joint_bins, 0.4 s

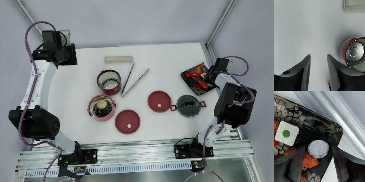R joints -22 105 64 -11 14 14, 395 -500 49, 47 -45 -76, -66 -75 4, 56. L joints 0 100 101 -48 0 0, 451 310 244, 70 1 -72, 1 -100 -1, 34. Camera -86 -7 876, 47 -2 -88, -5 -100 -1

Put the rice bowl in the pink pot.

128 128 128 128 128 128 160 128 128 128 128 128 128 95
